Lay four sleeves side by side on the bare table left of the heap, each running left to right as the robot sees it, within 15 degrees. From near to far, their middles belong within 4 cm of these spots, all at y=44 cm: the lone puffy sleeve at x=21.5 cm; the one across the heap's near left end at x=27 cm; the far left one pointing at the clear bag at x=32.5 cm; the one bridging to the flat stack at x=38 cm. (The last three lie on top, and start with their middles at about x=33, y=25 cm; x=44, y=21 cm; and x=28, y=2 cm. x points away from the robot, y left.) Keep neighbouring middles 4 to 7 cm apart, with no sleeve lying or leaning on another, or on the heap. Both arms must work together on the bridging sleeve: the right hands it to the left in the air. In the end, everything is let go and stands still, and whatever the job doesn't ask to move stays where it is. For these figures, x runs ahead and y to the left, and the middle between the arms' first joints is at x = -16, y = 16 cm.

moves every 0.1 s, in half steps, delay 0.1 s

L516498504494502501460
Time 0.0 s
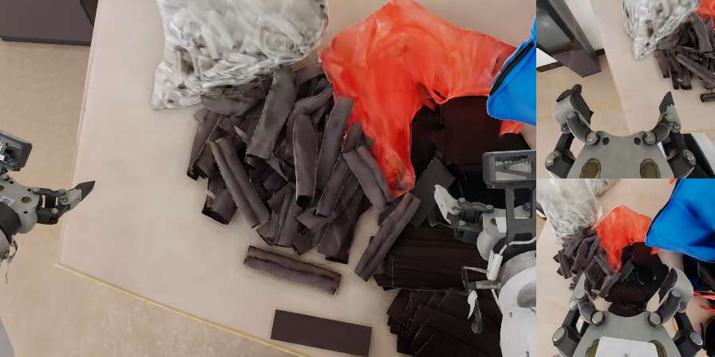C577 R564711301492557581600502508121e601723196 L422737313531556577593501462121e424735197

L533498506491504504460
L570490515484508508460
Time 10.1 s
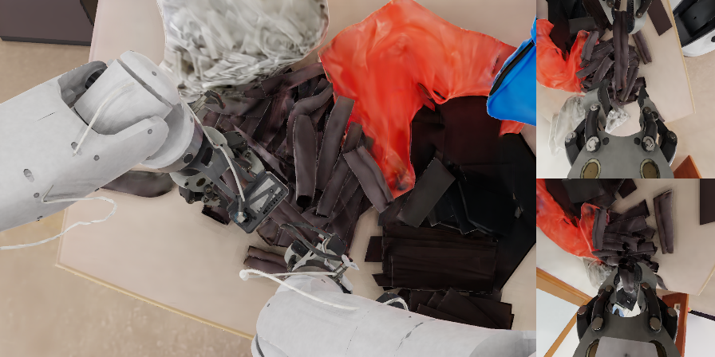C577 R515739284511584552439548436024e546618235 L491725300545588488433525430047e410638256

hold
hold
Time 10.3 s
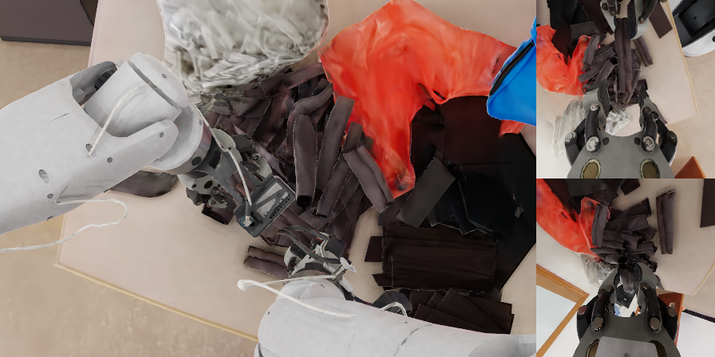C577 R515739284511584553440548436024e545618234 L491725300544589488432524431047e411637257

hold
hold
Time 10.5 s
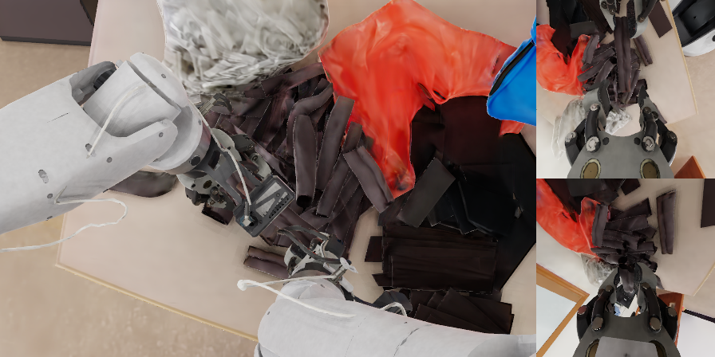C577 R515739284511584553440548436024e545618234 L491725300544589488432524431047e412637257

L506512500
L512524499501498498500
L519548495501498496500
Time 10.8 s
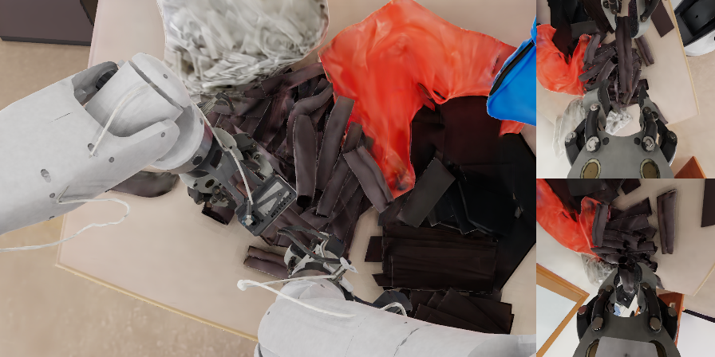C577 R515739284511584553440548436024e545618234 L492726301545588489433526431047e412638257

L525564492501498496500e524514514
L522560488e530510513
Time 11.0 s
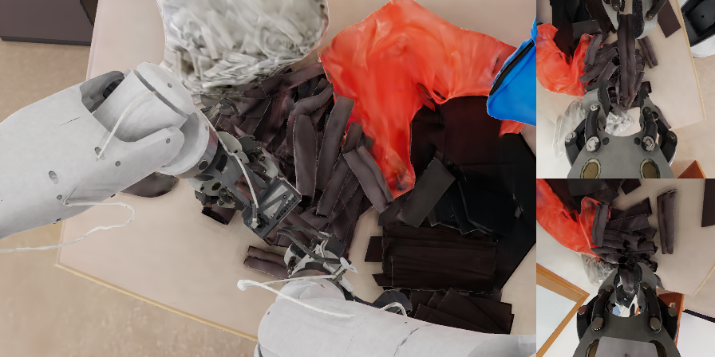C577 R515739285511584553440549436024e545618234 L496733300548587491434529430047e415640259

L516548490500500500500
L511530495
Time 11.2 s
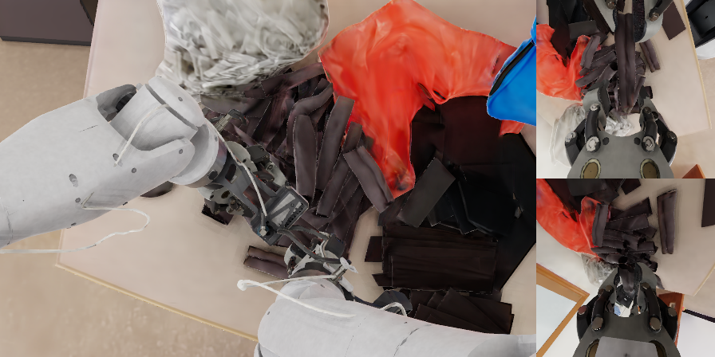C577 R515739284511584553440548436024e545618234 L497737300548587491434529430047e416641260

L505520495
L503510497498500500460
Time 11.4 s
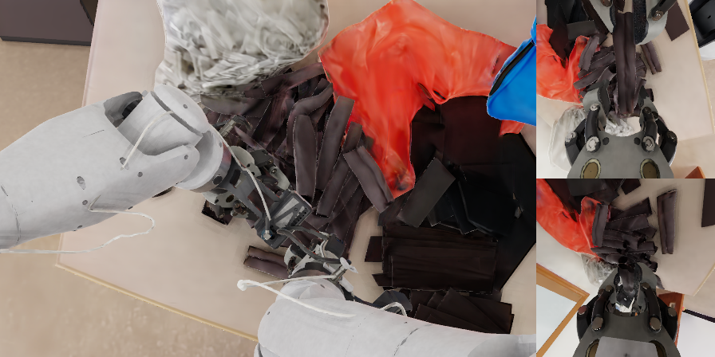C577 R515739284511584553440548436024e545618234 L498739299548587491434529430040e417642260

L501506498498500500460
L500502498500500500467e510492499
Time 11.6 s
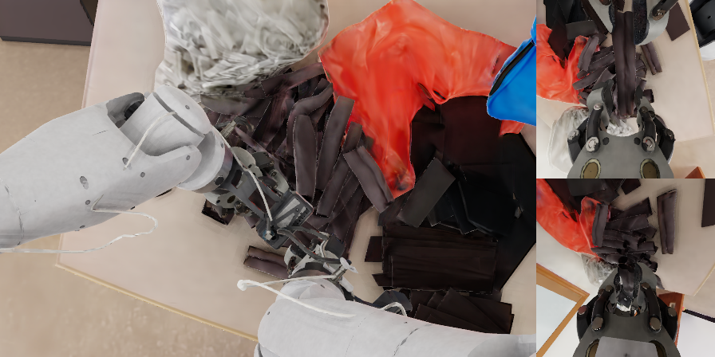C577 R515739285511584553440549437024e545618234 L498739299548587491434528430024e418642260

L500500500500500500478e510490499
L500500500500500502478
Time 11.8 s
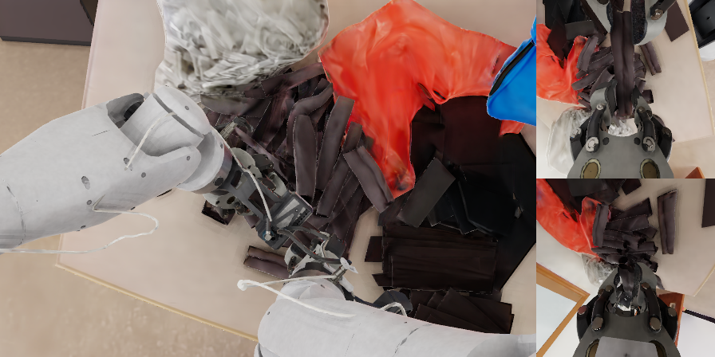C577 R515739285511584553440549437024e545618234 L498739299548587491434528430024e418641260

L502500500500500500478
hold
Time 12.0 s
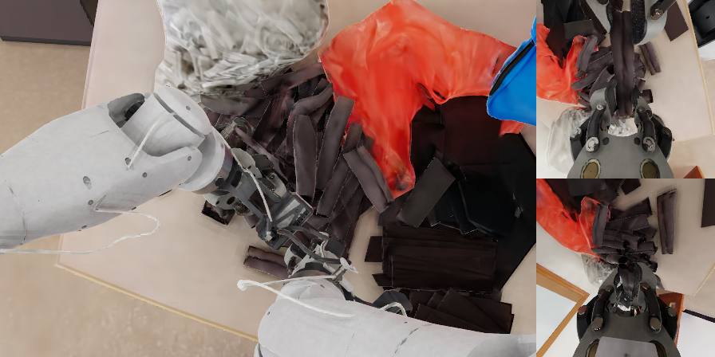C577 R515739284511584553440548436024e545618234 L498739299547588491434528430023e418641260

hold
R500500500500500500525
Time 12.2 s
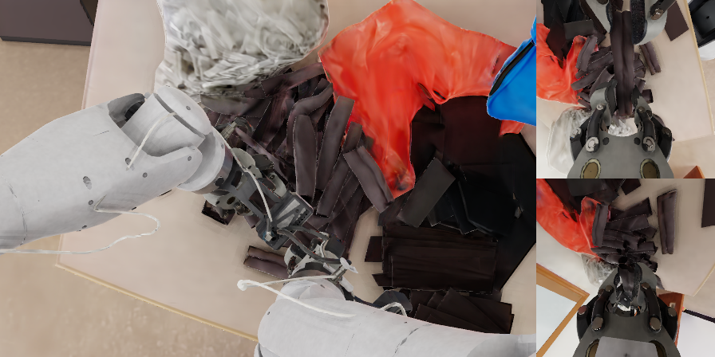C577 R515739284511584553440549436024e545618234 L498739299548587491434528430023e418641260

R500500500500498500525
R504494493500500500520 L488500509
